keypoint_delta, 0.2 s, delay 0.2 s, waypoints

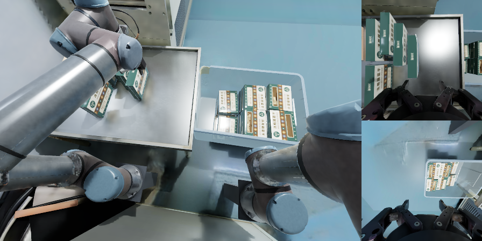R 725 433 203, 9 87 49, -99 1 16, 88. L -250 530 431, 0 100 0, 99 0 -15, 88. Camera 766, -5 94 35, 100 6 0

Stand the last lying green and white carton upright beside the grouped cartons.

L502499500495499501504499501
